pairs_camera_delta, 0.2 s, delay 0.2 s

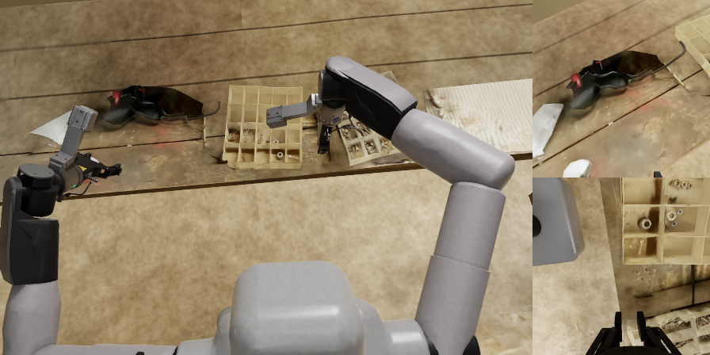R 141 -82 1099, 1 42 91, 5 -91 42, 17. L -405 -39 1047, 10 -23 97, 93 37 -1, 70. Camera 1101, -2 -40 -92

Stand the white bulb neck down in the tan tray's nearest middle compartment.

R: position x=+98 y=+8 z=-50 rotation rx=+0.8 ry=+0.4 rz=+0.1 grip=-1 | L: position x=-49 y=-18 z=+31 rotation rx=-14.5 ry=-11.8 rz=+20.9
